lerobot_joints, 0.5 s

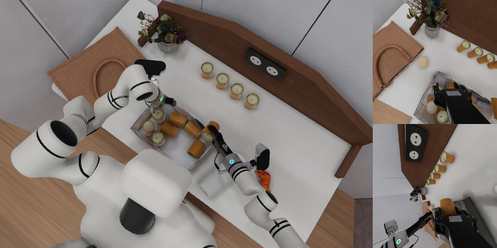R joints 28 87 27 93 17 -3 -57, 323 11 129, 38 76 -53, -30 -44 -85, 50. L joints -24 -112 97 109 -22 -109 -58, 317 226 117, 22 3 -98, 46 -88 8, 59. Camera 76 -66 1118, 22 17 -96, 59 -81 -1
{"right_j1.pos": 27.5, "right_j2.pos": 87.3, "right_j3.pos": 26.6, "right_j4.pos": 92.5, "right_j5.pos": 16.6, "right_j6.pos": -2.5, "right_j7.pos": -56.9, "right_grip.pos": 81, "left_j1.pos": -24.0, "left_j2.pos": -111.6, "left_j3.pos": 96.8, "left_j4.pos": 109.3, "left_j5.pos": -21.6, "left_j6.pos": -109.0, "left_j7.pos": -58.4, "left_grip.pos": 96}

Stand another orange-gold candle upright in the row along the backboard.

{"right_j1.pos": 28.0, "right_j2.pos": 84.8, "right_j3.pos": 27.8, "right_j4.pos": 84.2, "right_j5.pos": 22.7, "right_j6.pos": 6.2, "right_j7.pos": -48.2, "right_grip.pos": 60, "left_j1.pos": -20.4, "left_j2.pos": -111.9, "left_j3.pos": 96.7, "left_j4.pos": 116.3, "left_j5.pos": -26.7, "left_j6.pos": -120.1, "left_j7.pos": -71.7, "left_grip.pos": 98}
